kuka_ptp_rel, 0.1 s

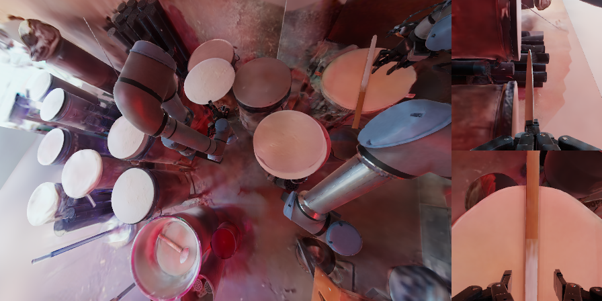R joints 87 -50 60 -100 -90 -13, 765 -357 925, 0 0 -100, -18 98 0, 53. L joints 11 -69 137 -68 -46 -90, 335 410 868, 55 84 0, -1 1 100, 1. Camera 46 -82 1595, 6 30 -95, 48 -84 -24

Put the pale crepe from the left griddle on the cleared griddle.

R: GRIP(52.4)
L: PTP_REL {A1 -2.63, A2 0.20, A3 -0.32, A4 0.07, A5 -0.23, A6 0.00}
L: GRIP(0.4)
